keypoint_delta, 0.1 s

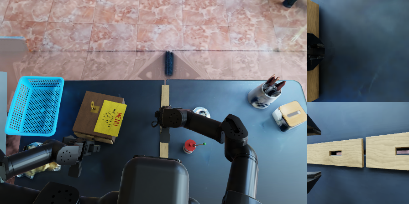R 73 1215 461, 2 90 43, -100 0 4, 58. L -311 1219 297, 9 93 36, -97 0 24, 12. Camera 1257, 1 92 40, 100 -1 0

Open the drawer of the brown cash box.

R500500500505500500496500500 L496500484512500497488500503
